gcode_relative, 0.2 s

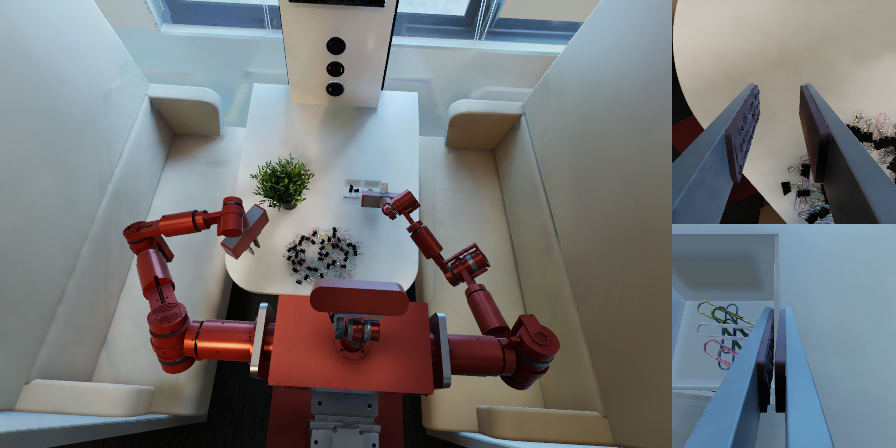R 632 -122 52, 70 -1 -72, 0 -100 1, 2. L 345 320 101, 0 0 -100, 87 -49 0, 24. Camera -105 40 1201, 46 0 -89, 5 -100 2

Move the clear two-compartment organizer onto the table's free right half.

T1 G91 G1 X23.7 Y-28.2 Z-2.2 A-0.2 B-0.1 C0.3 S0.0
T2 G91 G1 X0.0 Y0.0 Z0.0 A0.0 B0.0 C0.0 S22.9
